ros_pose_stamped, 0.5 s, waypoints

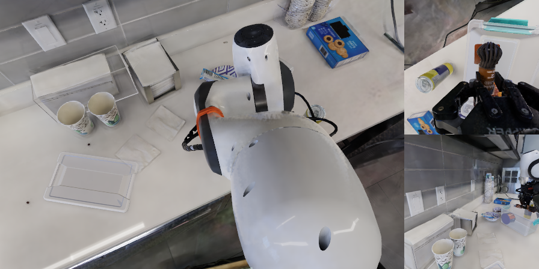R 457 -223 171, -7 -23 -97, 25 94 -24, 33. Camera 159 14 863, 39 -8 -92, -20 -98 0
pose: {position: {x: 0.4567, y: -0.2227, z: 0.1715}, orientation: {x: -0.130, y: -0.984, z: 0.121, w: 0.022}}
gripper: {position: 0.0325}

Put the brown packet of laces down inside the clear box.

pose: {position: {x: 0.4611, y: -0.2303, z: 0.1413}, orientation: {x: -0.167, y: -0.976, z: 0.140, w: 0.024}}
gripper: {position: 0.0004}
